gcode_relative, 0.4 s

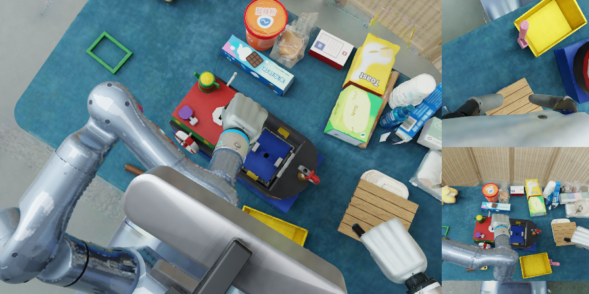R 342 -278 241, -16 6 -98, 35 94 0, 35, tips -15 100 119, -28 131 136, -31 81 85, -49 78 81, -63 79 64. L 380 75 232, -21 -24 -95, 97 9 -23, 10, tips 14 101 111, 35 116 132, 29 80 71, 47 78 67, 63 84 55. Camera 216 14 1083, 14 10 -99, 58 -82 0

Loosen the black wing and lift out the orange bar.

T1 G91 G1 X0.0 Y0.0 Z0.0 A0.0 B0.0 C0.0 S41.0
T2 G91 G1 X-12.0 Y39.7 Z19.5 A0.0 B0.1 C-4.1 S0.0
